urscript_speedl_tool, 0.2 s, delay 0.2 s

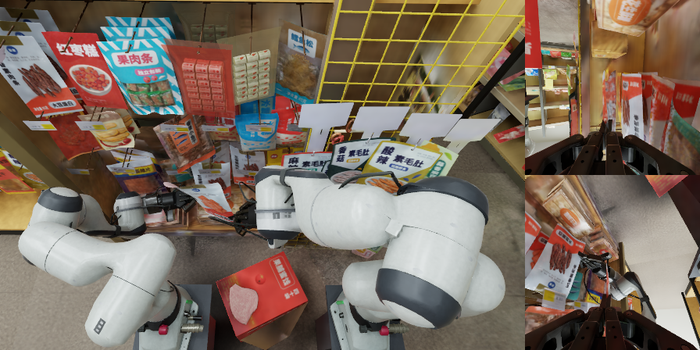R -88 971 415, -70 67 26, -34 0 -94, 1. L -247 1225 623, 98 0 21, -21 4 98, 3. Camera 1682, 1 86 51, 100 -1 0

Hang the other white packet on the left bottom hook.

speedl(in_tool([0.000, 0.000, 0.000, 0.00, 0.00, 0.00]), a=5) # right
rq_move(254) # right
speedl(in_tool([0.002, 0.002, 0.001, 0.00, 0.00, 0.00]), a=5) # left
rq_move(255) # left
